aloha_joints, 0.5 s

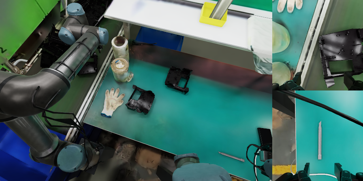R joints 26 -105 130 -119 -92 26, 270 -568 157, -1 -8 -100, 100 0 -1, 54. L joints 96 -67 85 -108 -90 -11, 621 501 170, -1 0 -100, -30 95 0, 88. Camera 134 31 915, 37 12 -92, 31 -95 0
[1.679, -1.161, 1.485, -1.888, -1.570, -0.196, 1.00, 0.459, -1.839, 2.275, -2.075, -1.610, 0.458, 0.61]

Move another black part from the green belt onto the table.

[1.717, -1.087, 1.490, -1.972, -1.570, -0.325, 1.00, 0.459, -1.839, 2.275, -2.075, -1.610, 0.458, 0.61]
